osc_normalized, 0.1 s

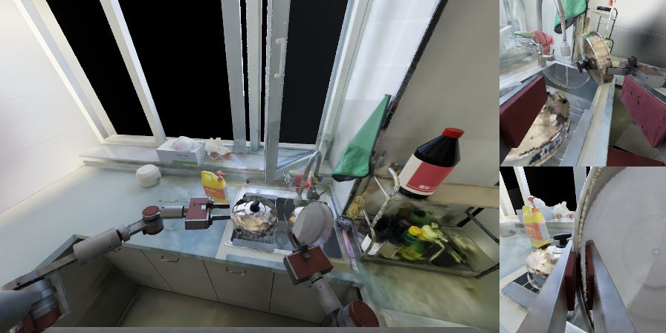R 447 -158 392, 95 31 -1, 31 -95 -8, 6. L 514 115 478, 14 -98 -17, -97 -17 17, 62. Base. Camera 55 0 1034, 82 2 -58, 1 -100 -3

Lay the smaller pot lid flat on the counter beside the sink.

[-0.012, -0.004, 0.000, -0.004, -0.003, 0.013, 1.00, 0.000, 0.000, 0.000, 0.000, 0.000, 0.000, -0.48, 0.000, 0.000, 0.000]
